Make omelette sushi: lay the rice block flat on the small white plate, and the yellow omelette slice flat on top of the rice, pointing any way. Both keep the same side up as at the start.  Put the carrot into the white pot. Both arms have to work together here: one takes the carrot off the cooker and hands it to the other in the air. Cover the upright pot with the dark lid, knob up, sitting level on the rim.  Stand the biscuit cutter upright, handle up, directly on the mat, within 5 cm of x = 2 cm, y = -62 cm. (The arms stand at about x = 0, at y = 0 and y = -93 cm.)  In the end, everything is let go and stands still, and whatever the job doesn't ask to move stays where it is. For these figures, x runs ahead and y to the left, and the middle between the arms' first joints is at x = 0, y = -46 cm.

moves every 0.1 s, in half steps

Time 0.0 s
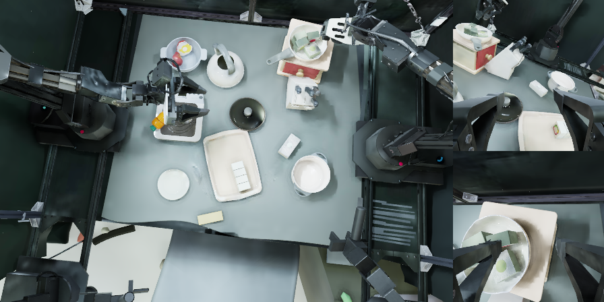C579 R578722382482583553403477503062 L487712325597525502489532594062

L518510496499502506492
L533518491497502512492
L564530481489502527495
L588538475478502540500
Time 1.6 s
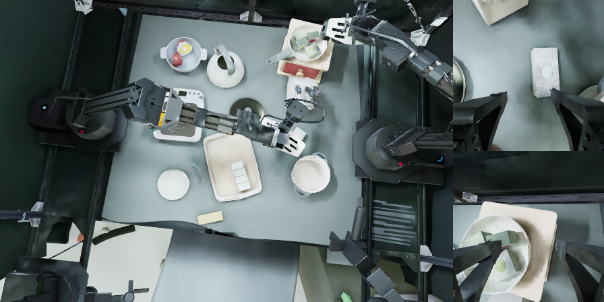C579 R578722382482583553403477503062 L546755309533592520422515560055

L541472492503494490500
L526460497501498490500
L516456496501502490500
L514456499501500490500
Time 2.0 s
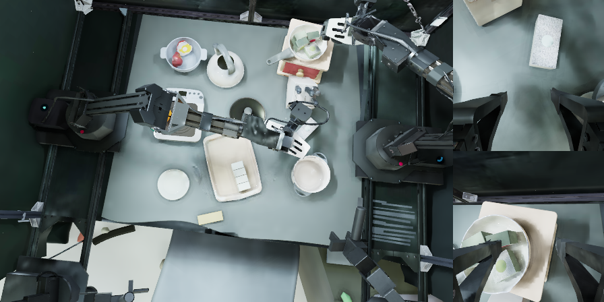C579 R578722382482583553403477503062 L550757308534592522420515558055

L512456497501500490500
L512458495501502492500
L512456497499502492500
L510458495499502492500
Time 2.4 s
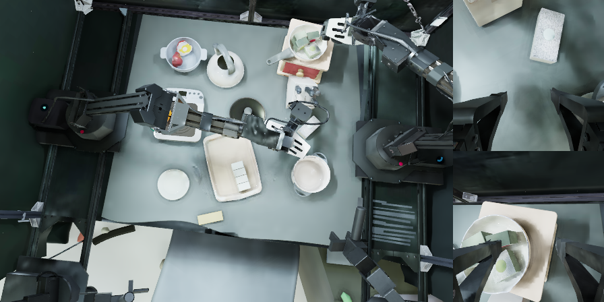C579 R578722382482583553403477503062 L550757308534591522420515558055

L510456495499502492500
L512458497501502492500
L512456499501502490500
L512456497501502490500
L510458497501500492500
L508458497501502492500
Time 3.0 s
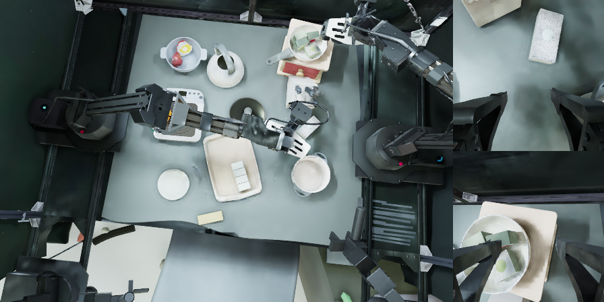C579 R578722382482583553403477503062 L550757308534591522420516558055

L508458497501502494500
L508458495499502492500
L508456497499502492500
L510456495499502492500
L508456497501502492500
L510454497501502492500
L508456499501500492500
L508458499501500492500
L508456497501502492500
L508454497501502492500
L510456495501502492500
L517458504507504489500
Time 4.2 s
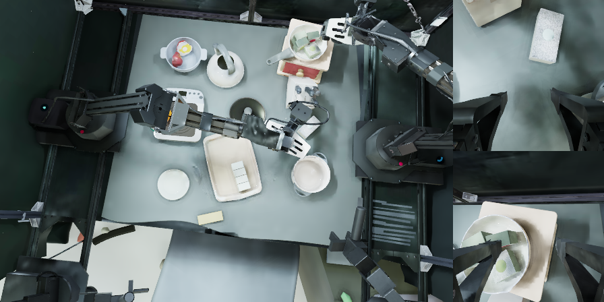C579 R578722382482583553403477503062 L550757308534591523420516558055

L525458509512508485500
L540460516522514478500
L546466521530518475500
L551468527533520472500
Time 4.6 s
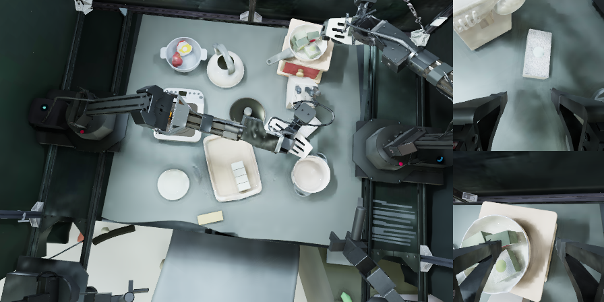C579 R579722382482583553403477503062 L556756312545584531427515566055

L551466525535520472500
L542468522530518477500
L536464514522514482500
L523462504513508487500
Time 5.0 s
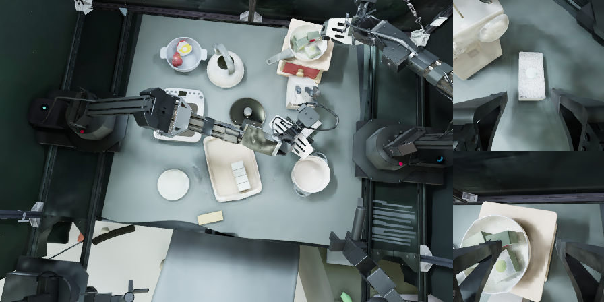C579 R579722382482583553403477503062 L562757316555574539434510574055

L514462499505504489500
L510460495503502492500
L508460495501502494500
L506460497501502494500
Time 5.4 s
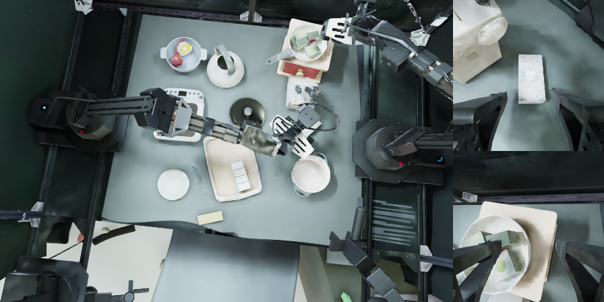C579 R579722382482583553403477503062 L563757317556573539435510575055

L506460497501502494500
L508458497501502492500
L508458495501502492500
L510454495501502492500
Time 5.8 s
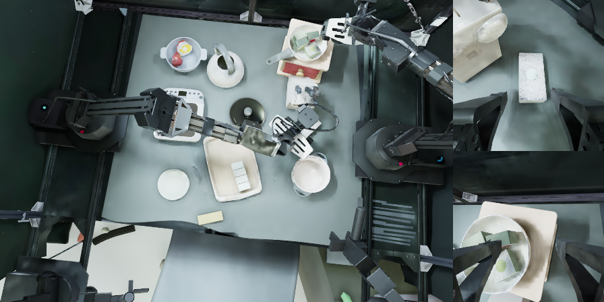C579 R579722382482583553403477503062 L562758317556573539435510575055

L508456495501502494500
L510452495499500492500
L507456493499500492500
L510452495501500492500
L510454497501502492500
L510456495501502494500
L510454495501502492500
L512452495501502492500
L512452495501502492500
L511452493499502492500
L512452495501502492500
L512452497501502492500
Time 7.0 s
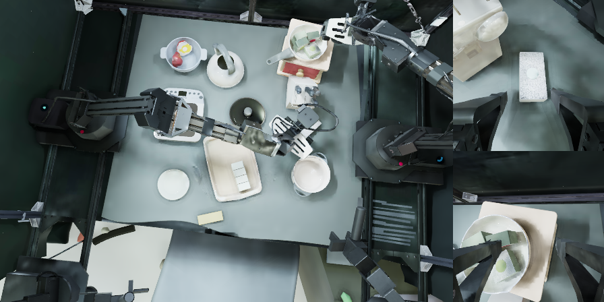C579 R579722382482583553403477503062 L562758317556573539435510575055

L512452497501502492500
L512452497501502492500
L512452495501502492500
L512452497501502492500
L516454498501500492500
L522454500501500492500
L520460500499502492500
L518472500
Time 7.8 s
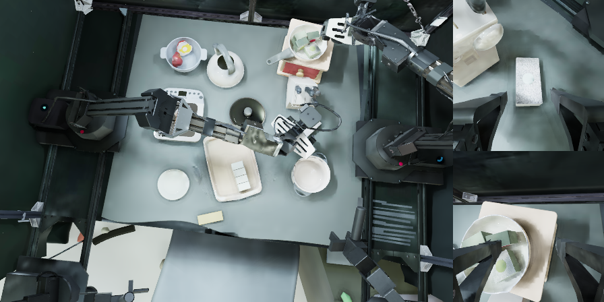C579 R579722382482583553403477503062 L564756317557572539435510575055

L520476502
L519476504
L515480507
L511484509
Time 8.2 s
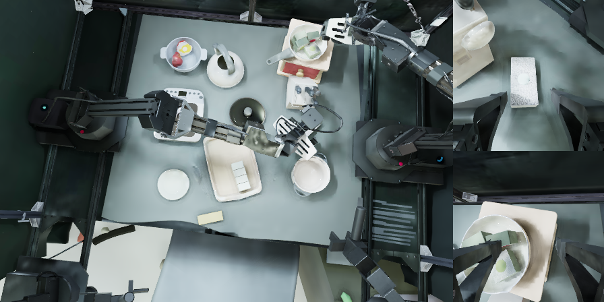C579 R579722382482583553403477503062 L565758316558572538436510576055

L509480509
L511480509501498494500
L511484509501498494500
L509484509
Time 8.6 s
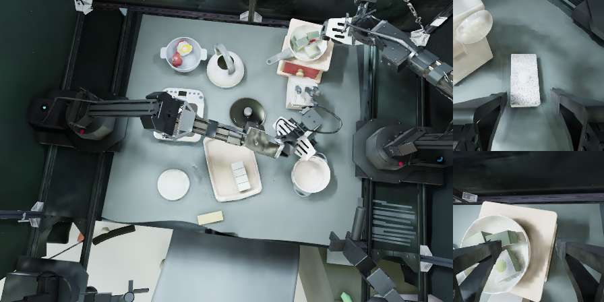C579 R579722382482583553403477503062 L565760316557572539436510576055

L509482507499498494500
L511482507499498494500
L509484507499500494500
L511484507499500494500
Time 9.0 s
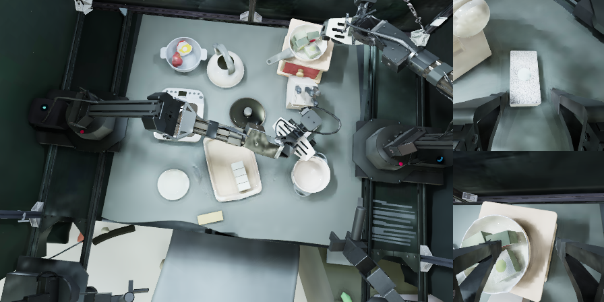C579 R579722382482583553403477503062 L566762316557572539436510576055

L509488509
L507486513
L507490509
L505494510
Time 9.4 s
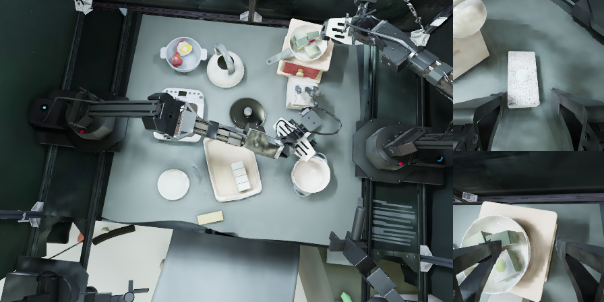C579 R579722382482583553403477503062 L566762316558571539437511577055

L500500500500500500500
L500500500
L500496504
L498496502
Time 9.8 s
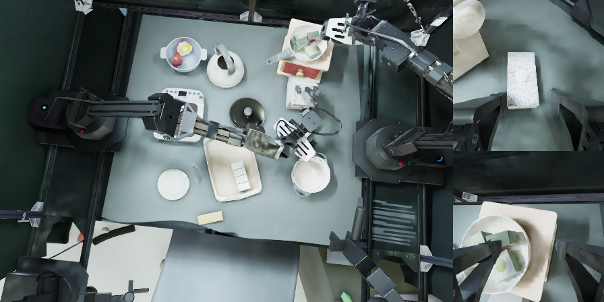C579 R579722382482583553403477503062 L567762316559571539437510577055

L498494502
L498492500
L498490500
L498486502
L498486500
L498482504
L500482504
